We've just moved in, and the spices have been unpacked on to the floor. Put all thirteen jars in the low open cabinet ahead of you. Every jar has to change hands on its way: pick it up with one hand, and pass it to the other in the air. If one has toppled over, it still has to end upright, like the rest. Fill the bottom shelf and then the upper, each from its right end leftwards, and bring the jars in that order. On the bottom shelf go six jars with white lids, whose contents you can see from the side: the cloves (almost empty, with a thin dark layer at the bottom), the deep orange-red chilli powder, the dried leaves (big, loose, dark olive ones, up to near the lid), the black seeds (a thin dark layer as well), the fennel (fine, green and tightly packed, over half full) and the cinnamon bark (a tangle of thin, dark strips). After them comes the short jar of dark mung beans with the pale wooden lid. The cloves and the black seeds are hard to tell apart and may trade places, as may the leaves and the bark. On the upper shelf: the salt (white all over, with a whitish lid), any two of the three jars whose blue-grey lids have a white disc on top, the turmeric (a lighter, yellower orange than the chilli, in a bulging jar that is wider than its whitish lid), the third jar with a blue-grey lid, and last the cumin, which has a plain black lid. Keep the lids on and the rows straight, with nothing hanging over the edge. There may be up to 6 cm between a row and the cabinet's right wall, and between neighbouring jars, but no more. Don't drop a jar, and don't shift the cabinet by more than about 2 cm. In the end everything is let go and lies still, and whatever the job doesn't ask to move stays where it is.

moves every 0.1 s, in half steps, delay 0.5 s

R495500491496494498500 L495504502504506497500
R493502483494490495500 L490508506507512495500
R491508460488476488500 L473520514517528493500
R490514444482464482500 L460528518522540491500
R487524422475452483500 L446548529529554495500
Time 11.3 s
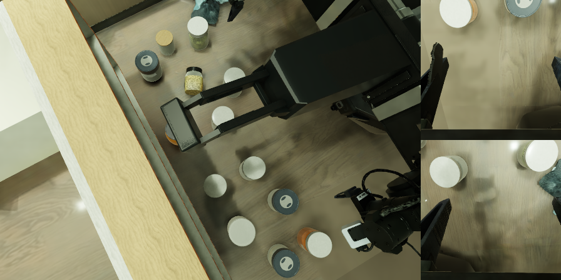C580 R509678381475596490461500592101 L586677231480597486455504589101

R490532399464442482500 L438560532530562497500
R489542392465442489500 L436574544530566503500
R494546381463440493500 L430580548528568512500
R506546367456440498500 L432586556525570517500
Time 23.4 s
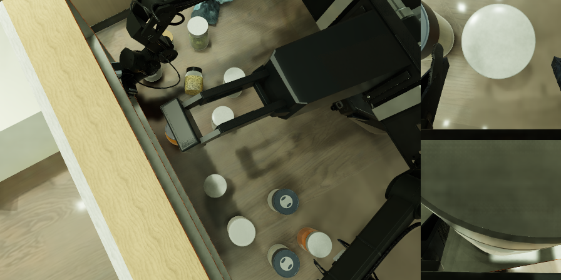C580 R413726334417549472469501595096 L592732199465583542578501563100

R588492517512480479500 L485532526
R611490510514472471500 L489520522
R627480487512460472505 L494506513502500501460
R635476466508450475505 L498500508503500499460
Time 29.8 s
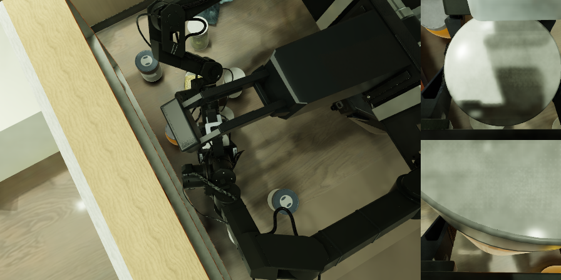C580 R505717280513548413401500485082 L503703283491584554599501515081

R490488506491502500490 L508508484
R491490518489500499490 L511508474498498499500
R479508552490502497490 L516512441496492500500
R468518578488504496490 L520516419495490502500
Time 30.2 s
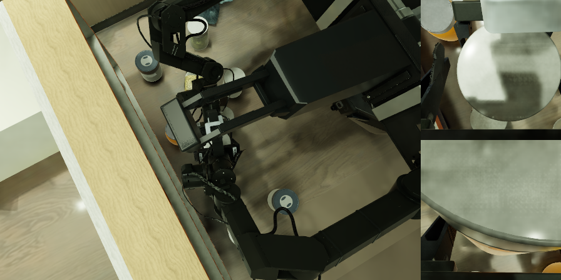C580 R506719281514551415401501484082 L502702284490583556599501515100

R428516592498516499490 L525534396491476505500
R399512595509526500490 L527550391491464509500
R372494579510534503490 L529576405496456507500
R358488566513540504490 L527594419502452505500
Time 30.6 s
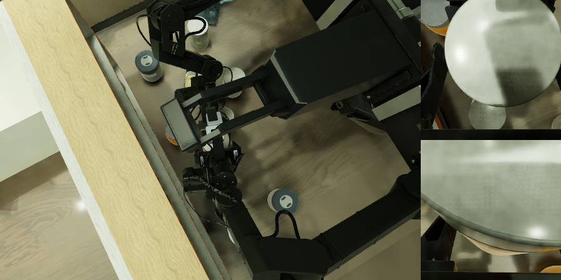C580 R504716284514542410401500485082 L504703279489583555598501517100

R350490551513546504490 L515602438511458501500
R345492542513552506490 L511604456516466495500
R342502527506562510490 L502576470512480493500
R340508517503568513490 L497548479508492493500
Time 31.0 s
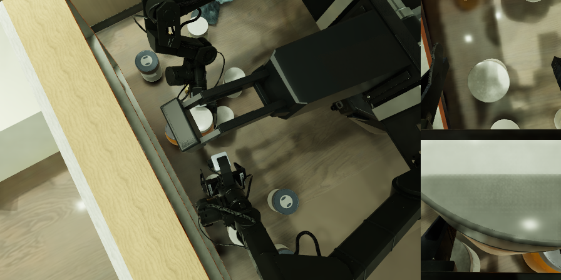C580 R487719301501544410400503501082 L505710259470582549591509540100

R369516504499562511490 L491518487
R392518498495558511490 L495508493
R419514491494546508490 L503504499
R436508489495538506490 L506506501
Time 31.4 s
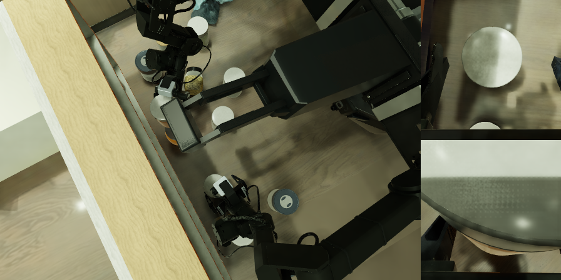C580 R458719309469552420407502538082 L507728250459578548579503561100

R447506489496532503490 L504504500
R453508490496526500490 L504504500
R465506494498518499490
R476506499500514500490
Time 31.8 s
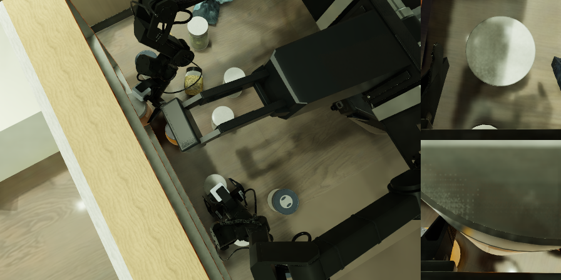C580 R437724310438550439429498571082 L505729249459577549578502562100

R487506503500508500490
R494506504
R496506507
R496506507
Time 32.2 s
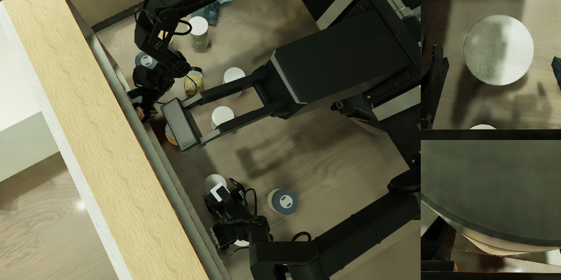C580 R429726308429549449442500581082 L505730249459577549578501563100

R496506507
R496506507
R497506505
R500506504
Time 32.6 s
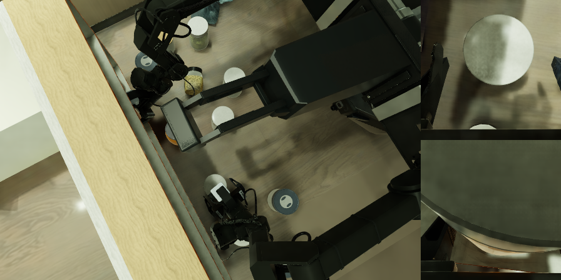C580 R428726307428549451444501583082 L505730249459577549578501563100

R500504504
hold
hold
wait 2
R501502503503500499516 L500510500
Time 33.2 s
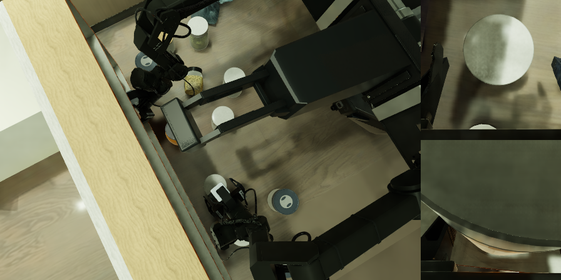C580 R427726307428549451444501583082 L505730249459577549578501563100

R501502503503500499516 L499520502
R502500501501500498512 L496540504
R504500500 L491552509
R513498506 L486556515
R522496515503498499500 L483552521
R542496528505494494500 L480534517
R556494539508490488500 L483518516
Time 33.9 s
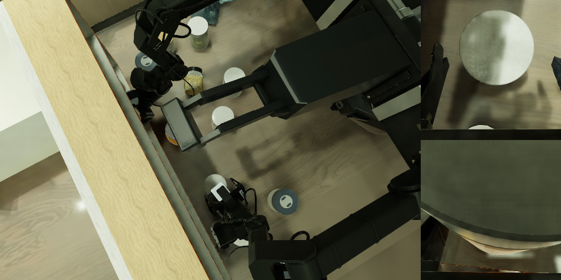C580 R427727308427549452445500584096 L506734249460577549578500563100

R590488540513476482500 L489504508499500502460
R617482538518462478500 L492498503499500502460
R638470515512448479505 L496496500499500502473
R647462492506440483505 L497496501502500501478
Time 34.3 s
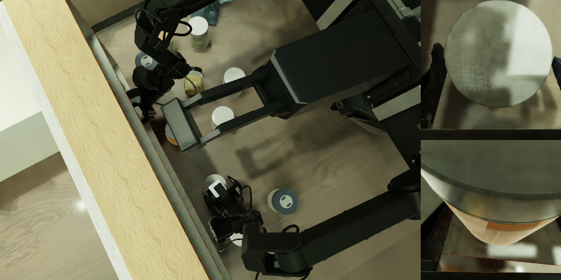C580 R431726311429551452444500583096 L504744252460577550578500562100

R649460465499436488500 L496496503502500501478
R646458448492434494500 L497496501500500500478
R641456436484434496500 L498484508499502502490
R637454430480434499500 L501474516500504500490
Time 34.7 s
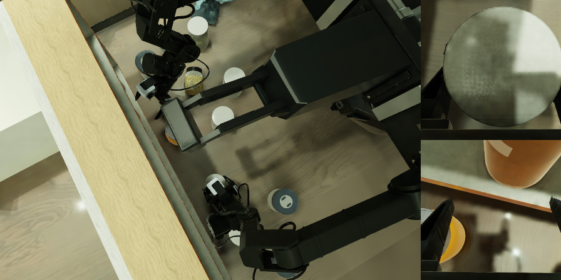C580 R451723317448563442425500566098 L502745253459577549578501563081

R618458433479442503500 L500444536499512502490
R599460440479450503500 L498420550499518506490
R564474456486466502500 L491388572500526509490
R541482467488480501500 L495376582499532506490
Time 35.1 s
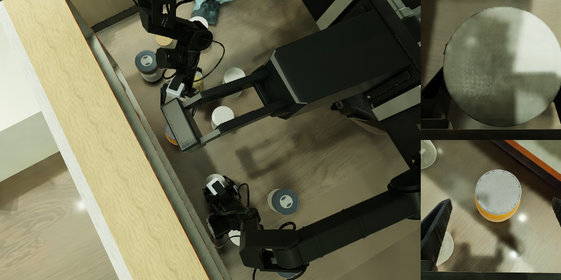C580 R480715308482562424403503525100 L503745253460578549578501563081

R520490483493490501500 L493366590504538504490
R511494492 L490368587506540505490
R504496496 L483388570507536504490
R503494495 L476408553510532503490
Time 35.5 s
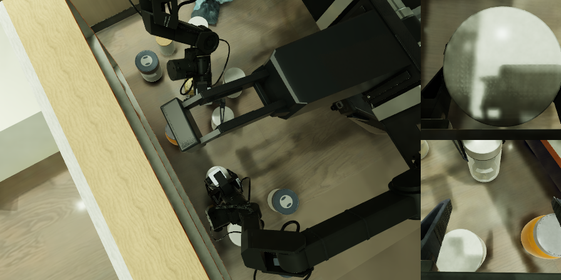C580 R499708298509553415401501490100 L505734262467580550585503552081

R503494495 L477440529508522502490
R503496495 L482462518506512501490
R501498498 L491482509504506502490
L495488506
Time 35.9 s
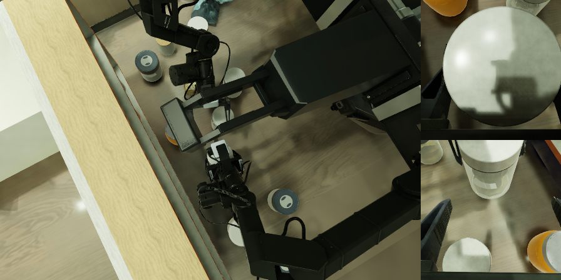C580 R501708296512551415401500486100 L506711279483580558596501527081

L495492502
L495492502
L495492502
L495492502
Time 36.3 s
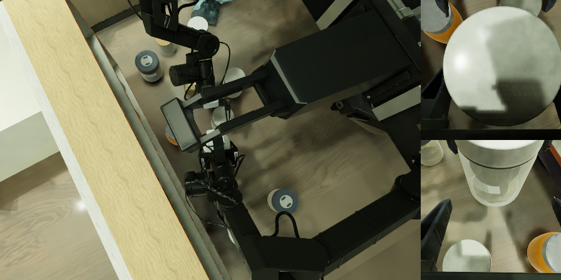C580 R502707295513550414401500485100 L504704283490578562599500516081

L495494502
L497496501
L498496499
hold
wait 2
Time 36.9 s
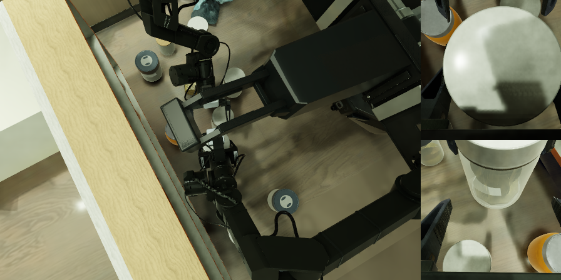C580 R502707295513550414401500485100 L503703284490577562599500516081

hold
hold
R503506490
R505512480
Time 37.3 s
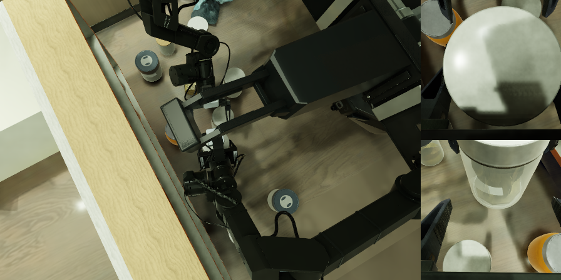C580 R502707295513550414401500485100 L503703283489577563599501516081

R508524462
R510534449
R511536443
R510536445
R507528459
R505520471
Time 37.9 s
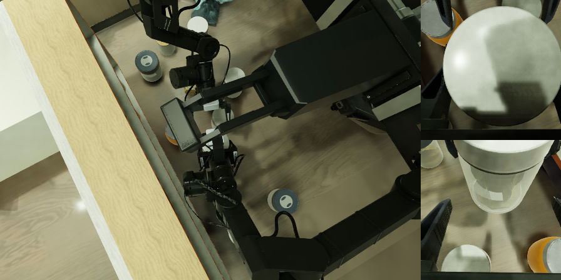C580 R502709292513550414401500485100 L503703283489577563599501516081

R503510486500502500460
R499504493499502502460
R498504499500500500473
R500504500500500500478
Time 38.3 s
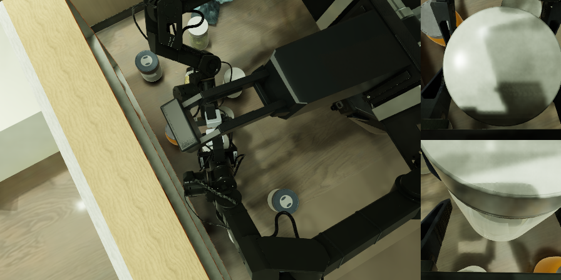C580 R504715282513550414401501485100 L503703283489577563599501516081

R500504500500500500478
R500504500500500500478
hold
L499500502500500500520
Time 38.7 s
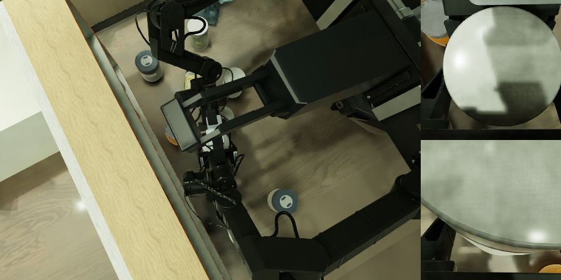C580 R505716280513549414401500485082 L503703283489577563599501516081

L499500502500500500520
L503502499498500499516
R493492496 L503506495
R491488505493502501490 L504506484
R493490514491500500490 L505506476
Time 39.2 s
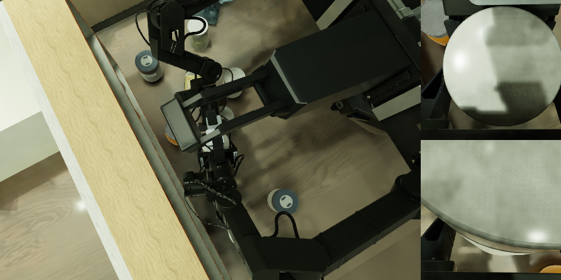C580 R505716280513549414401500485082 L503702284489577563599501516085

R487508545489502499490 L511504445496496500500
R481522566486502497490 L519502425497492501500
R456526565494512499490 L527502418501486503500
R440522553501520498490 L531504419505480507500
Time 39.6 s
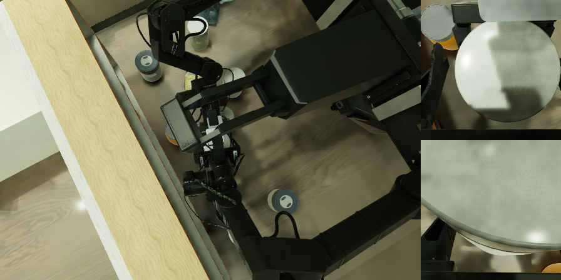C580 R505717280513548413401500485082 L503702284489576564599501516100

R406500523504532502490 L540512451516478508500
R377494506510544503490 L543518477522476509500
R356486484506558505490 L545526509534478508500
R350486470505566509490 L547528528540480509500
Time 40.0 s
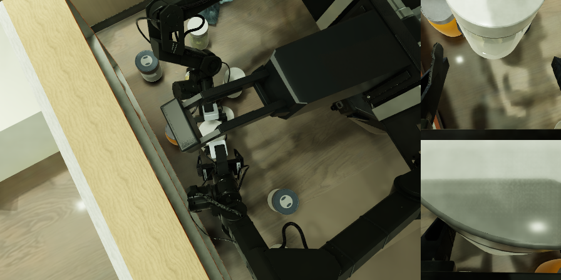C580 R500719290510541409401500489082 L505701271484575564598503522100

R367496463501568507490 L541530534535484506500
R384504460496568504490 L539528535530490503500
R411510467494560504490 L523520525519494503500
R431510473494550504490 L517516515511496501500
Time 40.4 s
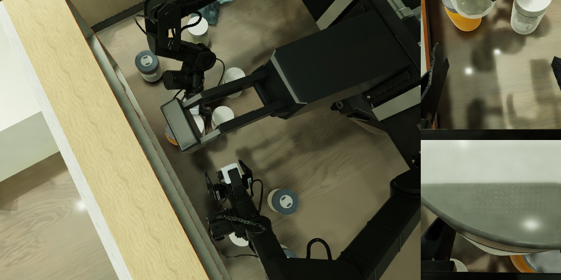C580 R478720292483546413402501519082 L510701266465559573592507539100

R446508478496540500490 L510508507
R453506481496534498490 L506506501
R461508485500528496490 L504506500
R467512486501522494490 L504506500
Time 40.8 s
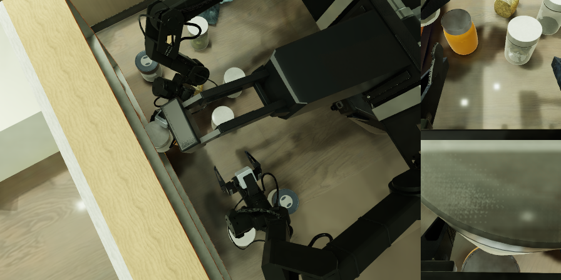C580 R454722287444547431421497562082 L515705272456540580588502548100

R476508490500516496490 L504506502
R485508495499510497490 L504506502
R496508500 L504504502
R499506502
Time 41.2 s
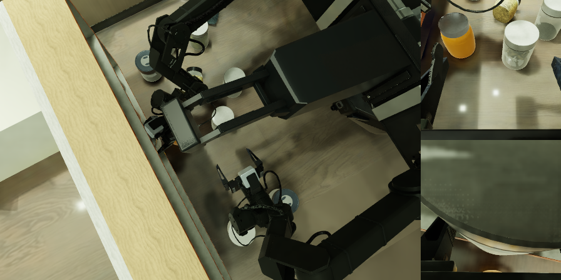C580 R445725284430549447439498579082 L516705273454537581587502548100

R501506503
R503508504
R503506504
R503506504
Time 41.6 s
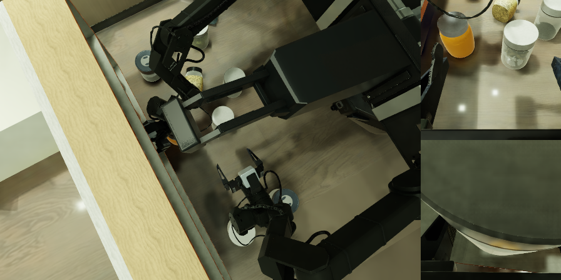C580 R442726282428549451444500583082 L516706273455538581587501548100

R501506503
R501506503
R501504503
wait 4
R502502501503500499516
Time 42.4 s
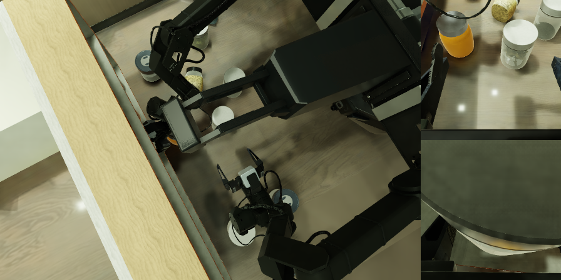C580 R442726282428549452445501583082 L516706273455538581588501548100

R502502501501500498516
R503500499500500500512
hold
R508498506500498500500
R515498514502496501500
R534496526504490497500
R543494535506486496500
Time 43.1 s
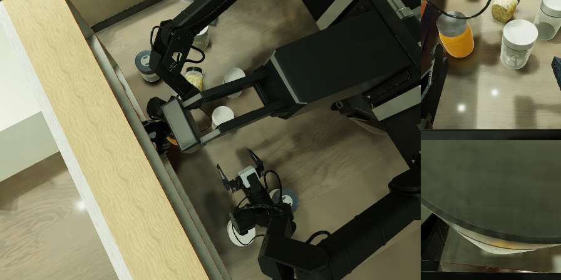C580 R442726282428550453446501584096 L516706273455538581588501548100

R562494560513472491500
R581496576519458485500
R597496597526444484500
R606496606528434485500
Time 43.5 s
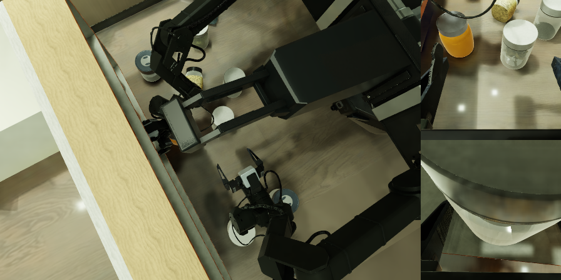C580 R446726284429551450443501582096 L516706273455538581588501548100

R611502613529430487500
R611502613527430491500
R610504612524430492500
R608506611523428494500
